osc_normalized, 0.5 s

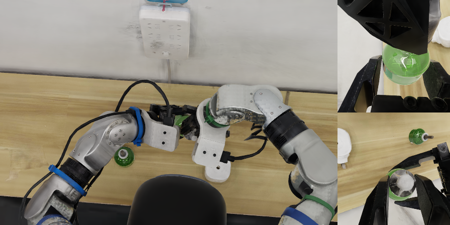R 270 0 184, -12 39 -91, 2 92 39, 26. L 295 16 144, 35 -74 -58, -83 4 -56, 43. Camera 15 7 1175, 28 4 -96, 14 -99 0

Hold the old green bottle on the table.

[0.038, 0.026, -0.060, 0.000, 0.000, 0.000, 0.62, -0.004, -0.002, -0.003, 0.000, 0.000, 0.000, 0.23]
